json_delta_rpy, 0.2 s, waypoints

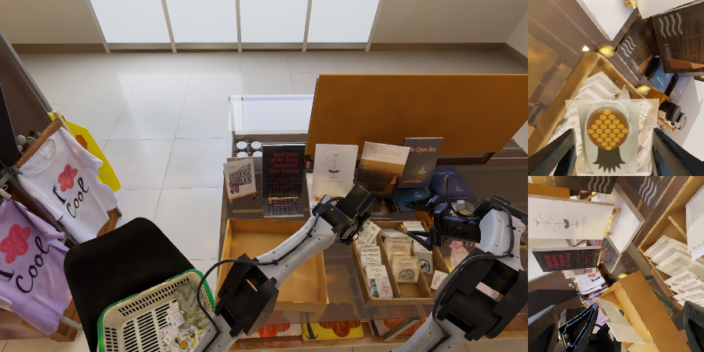R 380 -399 199, 60 60 -53, -50 -24 -83, 94. L 390 -241 170, 45 -49 -75, 51 -54 67, 60. Camera -51 53 876, 67 -4 -74, -4 -100 2

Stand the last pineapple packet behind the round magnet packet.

{"right": {"position": {"x": -17.3, "y": 5.0, "z": 31.0}, "rotation": {"roll": 14.7, "pitch": 1.8, "yaw": -5.8}, "grip": 0.96}, "left": {"position": {"x": 24.8, "y": -24.6, "z": 37.2}, "rotation": {"roll": -11.3, "pitch": -4.3, "yaw": 8.9}, "grip": 0.55}}
